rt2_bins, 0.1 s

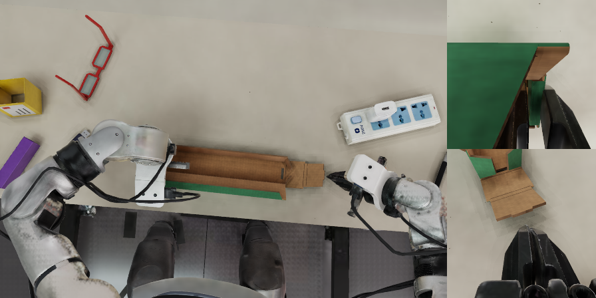R 266 -197 28, 22 70 -68, 95 -31 -1, 0. L 256 122 25, 6 -1 -100, -3 100 -1, 9. Camera 132 -12 852, 19 3 -98, 14 -99 0

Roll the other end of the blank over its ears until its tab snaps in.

0 128 133 127 128 128 128 255 128 128 128 128 128 128 255
